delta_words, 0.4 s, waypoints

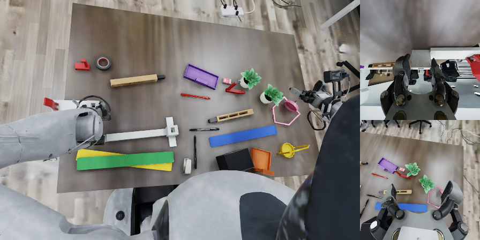R 657 608 335, -21 56 80, 97 0 25, 121. L -128 843 252, -3 86 50, -100 0 -6, 48. Camera 875, 25 94 25, 97 -26 0

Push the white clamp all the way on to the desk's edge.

L right 14 down 1 away 1 tipaway 0 close 44
